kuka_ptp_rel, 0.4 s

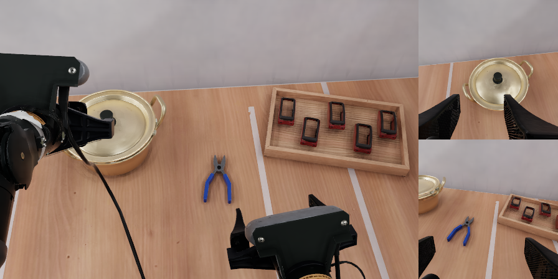R joints -1 8 -1 6 20 -10, 181 -132 137, 93 10 -35, 13 -99 6, 100. L joints 0 51 -46 -4 39 8, 274 153 250, 78 -1 -63, -6 -100 -5, 47. Camera -133 -22 713, 61 -3 -79, -5 -100 0

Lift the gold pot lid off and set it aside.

L: PTP_REL {A1 -2.96, A2 15.61, A3 -11.55, A4 2.07, A5 6.23, A6 -4.06}
L: GRIP(46.1)
